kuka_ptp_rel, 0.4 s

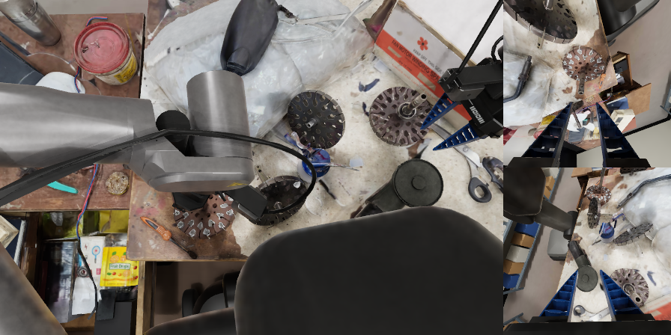R joints -79 -98 85 -91 43 -85 3, 268 -317 248, -29 50 -82, 96 10 -28, 41. L joints -113 47 -96 -120 -77 -78 -56, 263 115 209, -2 24 -97, -79 59 16, 42. Camera 148 28 863, 19 -4 -98, -18 -98 0

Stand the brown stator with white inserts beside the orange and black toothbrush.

END
